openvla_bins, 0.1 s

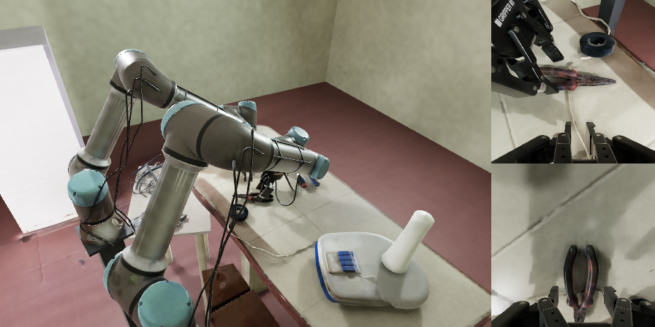R 54 120 1317, -44 71 55, -5 59 -81, 61. L 12 64 1393, 1 100 8, -100 1 -2, 22. Camera 914, 0 -80 -60

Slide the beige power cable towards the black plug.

135 114 117 128 128 128 179 124 112 123 128 128 128 64
